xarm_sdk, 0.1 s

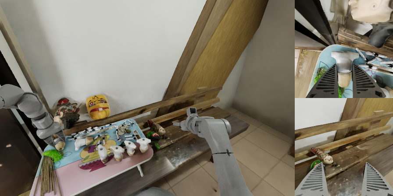R 508 -227 66, 76 0 -65, -1 -100 -1, 119. L 384 573 28, 14 5 -99, 68 -73 6, 44. Base. Camera -120 23 640, 87 0 -50, 0 -100 0
right.set_servo_cartesian([507.9, -226.7, 65.7, -179.4, -49.3, -1.2])
right.set_gripper_position(840)
left.set_servo_cartesian([383.6, 572.8, 27.7, 176.3, -7.7, 43.2])
left.set_gripper_position(313)
base.move(0.0, 0.0, 0.0)

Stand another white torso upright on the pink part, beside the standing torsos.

right.set_servo_cartesian([507.9, -226.6, 65.8, -179.4, -49.3, -1.2])
left.set_servo_cartesian([380.0, 570.1, 39.5, 176.4, -7.4, 42.9])
left.set_gripper_position(285)
